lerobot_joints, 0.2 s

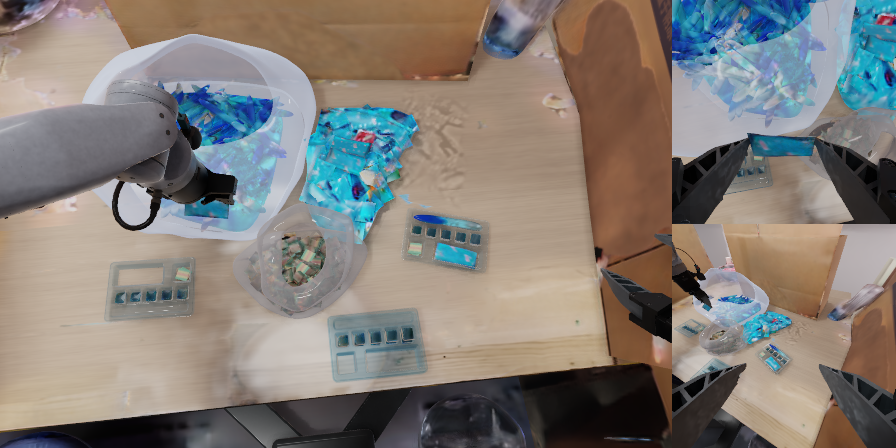R joints 13 57 -8 -129 53 31 50, 251 -394 330, 74 31 -59, 40 -92 2, 82. L joints -18 -57 43 -91 -152 36 36, 465 143 152, 16 -5 -99, -20 -98 2, 72. Camera 94 -31 848, 41 -4 -91, -10 -99 0
{"right_j1.pos": 13.3, "right_j2.pos": 56.7, "right_j3.pos": -8.2, "right_j4.pos": -129.0, "right_j5.pos": 53.0, "right_j6.pos": 31.4, "right_j7.pos": 50.3, "right_grip.pos": 99, "left_j1.pos": -18.2, "left_j2.pos": -56.9, "left_j3.pos": 43.2, "left_j4.pos": -91.3, "left_j5.pos": -152.1, "left_j6.pos": 36.3, "left_j7.pos": 36.0, "left_grip.pos": 87}

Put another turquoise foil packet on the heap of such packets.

{"right_j1.pos": 13.3, "right_j2.pos": 56.7, "right_j3.pos": -8.2, "right_j4.pos": -129.0, "right_j5.pos": 53.0, "right_j6.pos": 31.4, "right_j7.pos": 50.3, "right_grip.pos": 99, "left_j1.pos": -15.0, "left_j2.pos": -60.1, "left_j3.pos": 39.0, "left_j4.pos": -89.2, "left_j5.pos": -150.2, "left_j6.pos": 35.1, "left_j7.pos": 36.7, "left_grip.pos": 82}
